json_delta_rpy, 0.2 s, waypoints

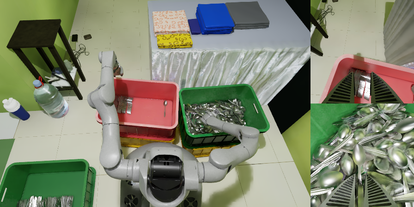R 566 -401 56, 42 -29 -86, -72 -68 -12, 20. L 749 346 382, 44 7 -89, 16 -99 1, 39. Camera -197 41 1481, 54 1 -84, 3 -100 1

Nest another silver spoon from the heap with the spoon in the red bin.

{"right": {"position": {"x": 5.0, "y": 1.0, "z": 2.1}, "rotation": {"roll": 0.0, "pitch": -0.4, "yaw": 0.1}}, "left": {"position": {"x": 0.0, "y": 0.2, "z": 0.0}}}
